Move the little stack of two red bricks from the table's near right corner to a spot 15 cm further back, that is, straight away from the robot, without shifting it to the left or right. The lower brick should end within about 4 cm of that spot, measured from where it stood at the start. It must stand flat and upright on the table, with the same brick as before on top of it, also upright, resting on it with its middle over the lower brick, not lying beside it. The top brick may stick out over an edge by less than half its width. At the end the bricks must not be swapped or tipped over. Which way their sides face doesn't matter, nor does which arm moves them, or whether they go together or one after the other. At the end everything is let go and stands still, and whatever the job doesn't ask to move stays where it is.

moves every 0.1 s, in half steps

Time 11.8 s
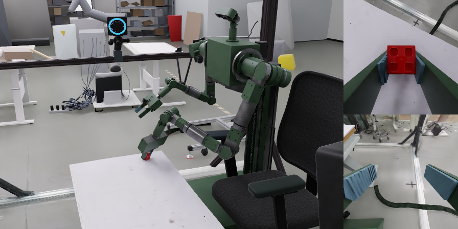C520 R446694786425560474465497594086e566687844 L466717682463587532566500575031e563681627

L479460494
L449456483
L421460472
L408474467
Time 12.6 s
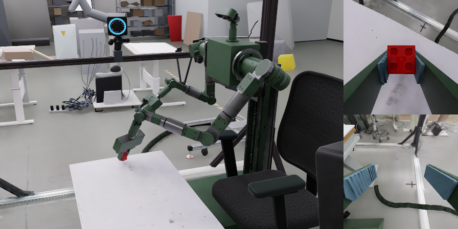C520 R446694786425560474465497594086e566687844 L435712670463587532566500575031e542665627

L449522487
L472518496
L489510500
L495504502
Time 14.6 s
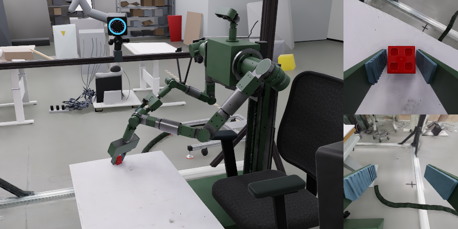C520 R446694786425560474465497594086e566687844 L430715670463587533566500575053e538661627

L515462489500500500508
L522440481499500502518
L524420477499500502516
L521426478500500500516
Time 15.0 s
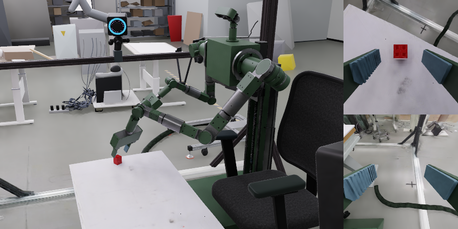C520 R446694786425560474465497594086e566687844 L435702666462587532566501575078e540661622

L519434484501500498512
L507460492
L501490496
hold
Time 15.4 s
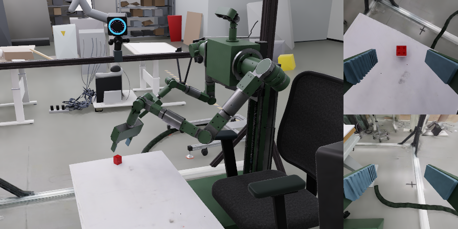C520 R446694786425560474465497594086e566687844 L436694664462587533566501575086e539660620

hold
hold
hold
hold
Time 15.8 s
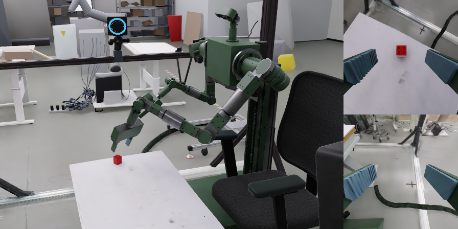C520 R446694786425560474465497594086e566687844 L436694664462587533566500575086e539660620

hold
hold
hold
hold
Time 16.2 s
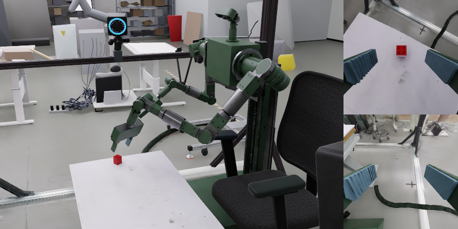C520 R446694786425560474465497594086e566687844 L436694664462587533566500575086e539660620

hold
hold
hold
hold
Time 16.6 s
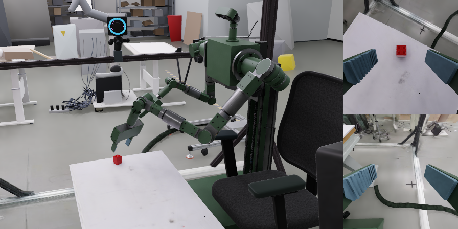C520 R446694786425560474465497594086e566687844 L436694664462587533566500575086e539660620

done
